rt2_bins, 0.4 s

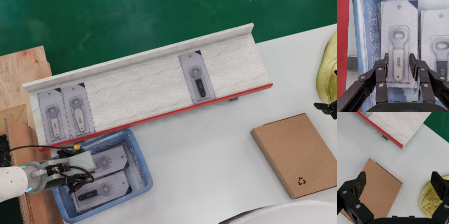R 432 -379 295, 41 34 -85, 63 -77 0, 97. L 447 252 65, 13 -40 -91, -99 -7 -12, 33. Camera 226 73 1201, 27 -7 -96, -27 -96 0

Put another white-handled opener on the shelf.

0 128 128 128 128 128 128 0 129 128 125 128 128 128 165
